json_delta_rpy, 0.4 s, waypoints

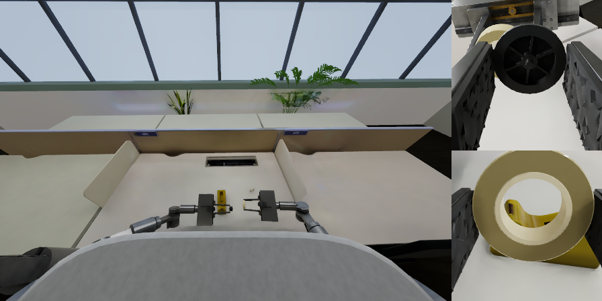R 401 -123 137, 12 97 -19, 96 -6 28, 48. L 372 -13 152, 1 -100 0, -92 -1 -39, 30. Base. Camera 59 0 903, 74 0 -68, 0 -100 0

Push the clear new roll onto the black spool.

{"right": {"position": {"x": -27.6, "y": 24.3, "z": 12.0}, "rotation": {"roll": 10.2, "pitch": -7.3, "yaw": 6.4}, "grip": 0.40}, "left": {"rotation": {"roll": -0.1, "pitch": 0.0, "yaw": 0.1}, "grip": 0.26}}
